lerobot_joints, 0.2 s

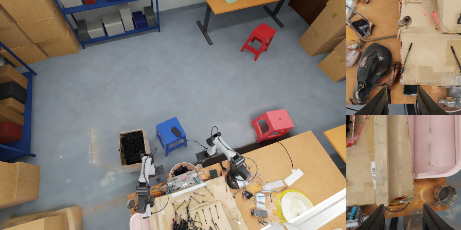R joints -20 72 89 -81 -6 -12, 253 -343 358, 45 -6 -89, -11 -99 1, 39. L joints 14 78 94 -82 6 12, 277 321 354, 41 -1 -91, 1 -100 1, 30. Camera 236 -154 1726, -40 13 -90, 31 95 0
{"right_j1.pos": -19.7, "right_j2.pos": 72.5, "right_j3.pos": 89.4, "right_j4.pos": -80.8, "right_j5.pos": -5.7, "right_j6.pos": -12.2, "right_grip.pos": 39, "left_j1.pos": 14.1, "left_j2.pos": 77.7, "left_j3.pos": 93.6, "left_j4.pos": -82.3, "left_j5.pos": 6.0, "left_j6.pos": 12.0, "left_grip.pos": 31}

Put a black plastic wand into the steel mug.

{"right_j1.pos": -27.1, "right_j2.pos": 68.7, "right_j3.pos": 81.8, "right_j4.pos": -76.2, "right_j5.pos": -5.5, "right_j6.pos": -11.0, "right_grip.pos": 39, "left_j1.pos": 14.9, "left_j2.pos": 76.2, "left_j3.pos": 88.6, "left_j4.pos": -78.8, "left_j5.pos": 8.0, "left_j6.pos": 16.4, "left_grip.pos": 25}
